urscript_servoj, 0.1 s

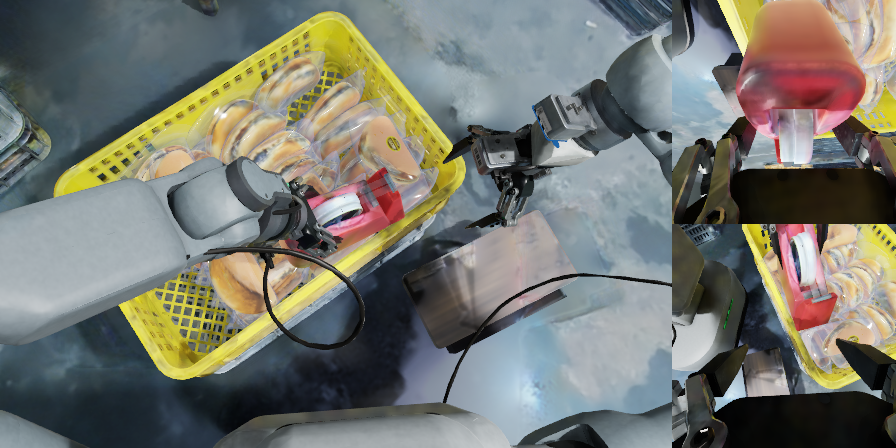R joints -129 -19 106 106 46 -23 -81, 365 -173 569, -11 55 -83, 98 18 0, 100. L joints -88 -63 116 -126 60 -26 -8, 360 9 508, 17 -40 -90, 93 38 0, 74. Camera 142 14 1334, 24 -2 -97, -7 -100 0
servoj([-2.2441, -0.3335, 1.8557, 1.8535, 0.7947, -0.4045, -1.4176]) # right
rq_move(3) # right
servoj([-1.5292, -1.0977, 2.0254, -2.1916, 1.0545, -0.4537, -0.1350]) # left
rq_move(68) # left

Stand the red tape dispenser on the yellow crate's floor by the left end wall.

servoj([-2.1978, -0.3134, 1.8014, 1.8210, 0.7906, -0.3639, -1.4427]) # right
rq_move(1) # right
servoj([-1.6173, -1.0318, 2.1125, -2.2773, 0.8800, -0.4671, 0.0319]) # left
rq_move(171) # left
